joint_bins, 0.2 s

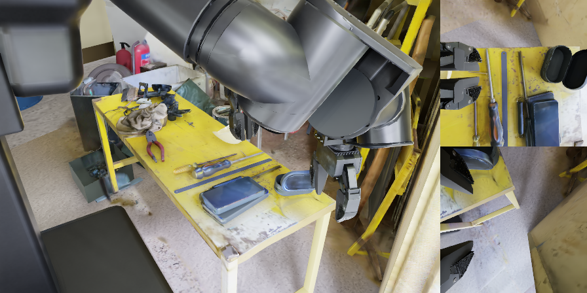R joints -44 -51 57 -74 -134 46 -63, 417 -327 47, 1 0 -100, -37 -93 0, 81. L joints -70 23 -94 -82 26 45 -45, 448 12 68, -6 -30 -95, -100 7 4, 11. Camera -86 -667 535, 47 72 -51, 84 -55 0

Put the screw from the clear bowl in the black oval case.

128 128 128 128 128 128 128 254 126 122 123 129 125 134 128 56
